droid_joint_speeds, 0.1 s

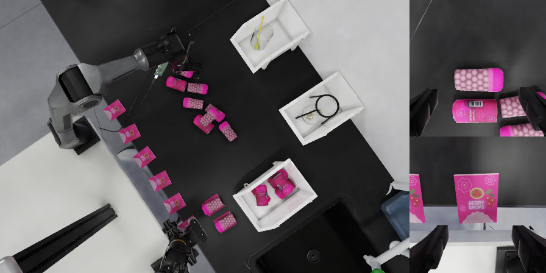R joints 37 69 -26 1 54 37, 109 -210 37, -2 -1 -100, 2 -100 1, 71. L joints -5 124 -99 5 66 -43, 447 276 61, 9 8 -99, 59 -81 -1, 91. Camera 336 -26 935, 4 6 -100, 82 -57 0

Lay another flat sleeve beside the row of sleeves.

[-0.02, 0.26, 0.15, 0.01, -0.37, -0.03, 0.27, 0.00, 0.00, 0.00, 0.00, 0.00, 0.00, 0.06]
